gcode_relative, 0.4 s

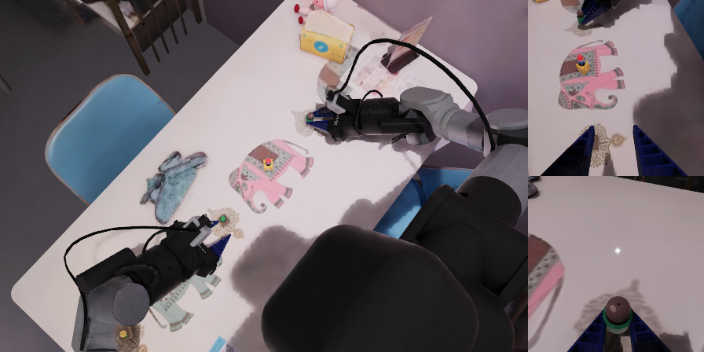R 358 -431 29, 78 37 -50, 42 -91 0, 22. L 320 -46 180, -12 -81 -57, -99 15 -1, 37. Camera 148 23 1115, 18 -22 -96, -78 -63 0

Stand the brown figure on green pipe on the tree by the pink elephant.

T1 G91 G1 X1.8 Y-6.3 Z-10.7 A0.0 B0.0 C0.0 S0.0
T2 G91 G1 X0.0 Y0.0 Z0.0 A0.0 B0.0 C0.0 S38.4
